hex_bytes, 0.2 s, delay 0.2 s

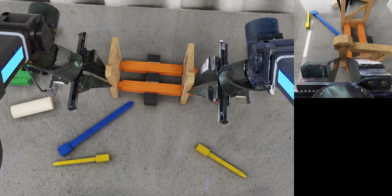R 95 748 299, -71 70 6, 9 0 100, 14. L -84 750 315, 70 71 -6, -8 0 -100, 14. Camera 834, 0 94 35, 100 0 0

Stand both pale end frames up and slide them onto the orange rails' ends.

7FF8077F7800800800FFF82280182D800800800FFF
